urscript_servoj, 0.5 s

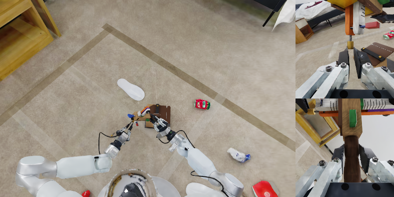R joints -41 47 -29 77 -29 37 40, 510 -73 360, 63 72 29, 25 -53 81, 24. L joints 8 -38 79 -110 -32 -13 -49, 475 43 335, 85 -51 -15, -52 -77 -36, 10. Camera 80 -30 1531, 43 -2 -90, -1 -100 2
servoj([-0.7095, 0.8187, -0.5057, 1.3422, -0.5061, 0.6454, 0.6981]) # right
rq_move(192) # right
servoj([0.1387, -0.6562, 1.3817, -1.9168, -0.5580, -0.2282, -0.8611]) # left
rq_move(228) # left

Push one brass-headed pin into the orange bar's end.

rq_move(255) # right
servoj([0.1335, -0.6586, 1.3784, -1.9254, -0.5638, -0.2175, -0.8612]) # left
rq_move(255) # left
